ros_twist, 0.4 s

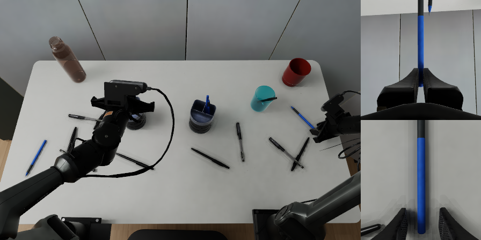R 326 -526 14, 28 19 -94, 56 -83 0, 32. L 374 122 257, 89 -12 -44, 14 99 0, 6. Camera 11 -8 863, 40 -1 -92, -3 -100 0

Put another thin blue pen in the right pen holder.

right_twist: {linear: {x: 0.000, y: 0.001, z: -0.001}, angular: {x: 0.00, y: 0.00, z: 0.00}}
right_gripper: {position: 0.000}
left_twist: {linear: {x: 0.069, y: 0.014, z: -0.002}, angular: {x: 0.00, y: 0.00, z: 0.00}}
left_gripper: {position: 0.000}
